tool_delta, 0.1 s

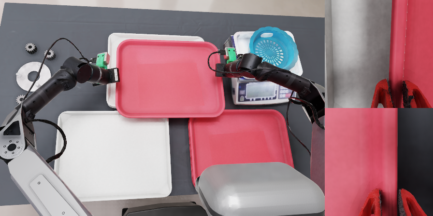R 364 883 417, -1 94 34, 100 0 3, 11. L -72 887 363, 44 86 25, 89 -46 4, 9. Camera 1010, 12 95 28, 99 -13 0

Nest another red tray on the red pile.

R492511492500501501489 L491511496499501501491
